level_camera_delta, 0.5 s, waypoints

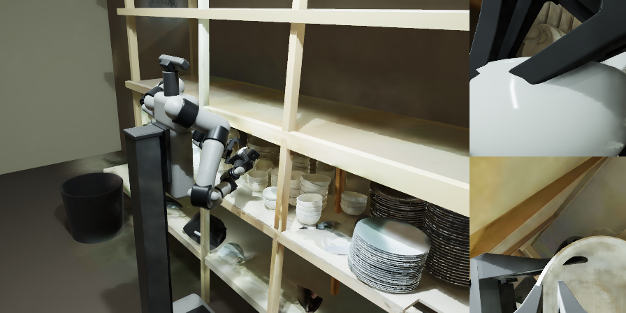R 42 638 1817, 18 -37 91, 74 66 12, 9. L 41 673 1846, 89 34 -29, -42 85 -31, 87. Camera 906, 0 34 94, 100 0 0

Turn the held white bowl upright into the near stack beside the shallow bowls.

R504502496499500499491 L490500514500500500503
